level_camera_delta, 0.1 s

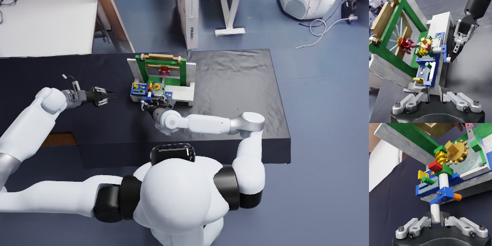R -233 1046 481, -56 62 56, 71 70 -7, 16. L -353 954 485, 54 73 43, 14 42 -90, 19. Camera 1167, -1 94 34, 100 1 0

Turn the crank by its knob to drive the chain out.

R504477499501500501484 L500500500500500500501
